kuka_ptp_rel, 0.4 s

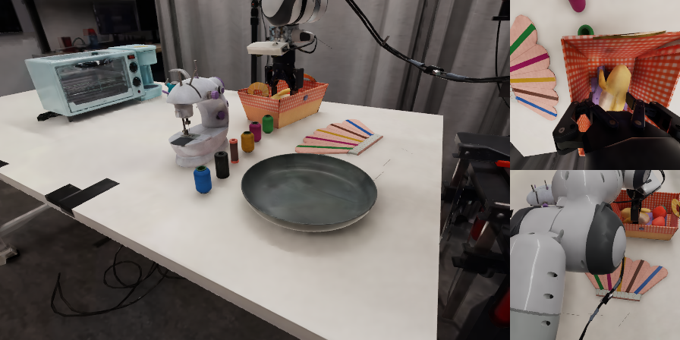R joints -25 64 -6 -58 7 122 81, 679 -370 68, -1 1 -100, 92 -38 -1, 75. Camera 390 518 320, 36 -80 -49, -92 -39 -3

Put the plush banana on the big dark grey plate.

PTP_REL {A1 -0.05, A2 0.86, A3 0.01, A4 0.50, A5 0.06, A6 0.42, A7 -0.03}
GRIP(74.9)
